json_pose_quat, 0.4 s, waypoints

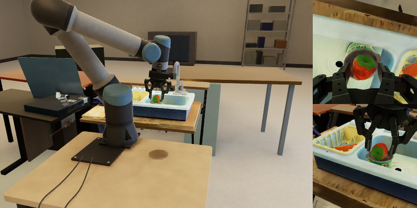R 271 -90 82, 12 14 -98, -23 97 11, 45. Camera -908 -399 456, 92 24 -32, 25 -97 0
{"arm": {"position": [0.271, -0.090, 0.082], "rotation": [0.068, -0.109, 0.990, 0.062], "gripper": 0.045}}

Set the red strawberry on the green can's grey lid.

{"arm": {"position": [0.270, -0.092, 0.092], "gripper": 0.048}}
